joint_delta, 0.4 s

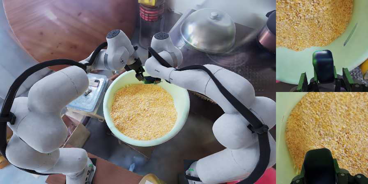R joints 10 6 22 -107 -2 112 117, 501 -76 713, 0 1 -100, -99 -12 0, 45. L joints 3 0 -35 -111 -23 123 -116, 493 -1 767, 4 -40 -91, 99 11 0, 65. Camera -92 -3 1528, 52 3 -85, 4 -100 -1

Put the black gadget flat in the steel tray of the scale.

R500500500500500500500460 L484524492487525544471501
